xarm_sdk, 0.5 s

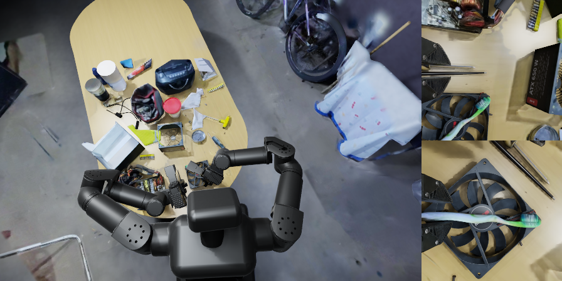R 256 20 42, 6 13 -99, 88 -48 -1, 29. L 231 173 99, 36 11 -93, 29 -96 0, 18. Camera 71 -3 1251, 32 0 -95, -3 -100 -1
right.set_servo_cartesian([256.3, 20.0, 41.5, -179.5, -8.4, 61.0])
right.set_gripper_position(230)
left.set_servo_cartesian([230.8, 173.3, 99.2, 179.8, -22.1, 17.0])
left.set_gripper_position(144)

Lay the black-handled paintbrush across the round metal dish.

right.set_servo_cartesian([263.5, -15.9, 96.1, -179.5, -8.4, 61.0])
right.set_gripper_position(234)
left.set_servo_cartesian([273.4, 183.6, 74.6, 179.8, -21.5, 18.2])
left.set_gripper_position(138)
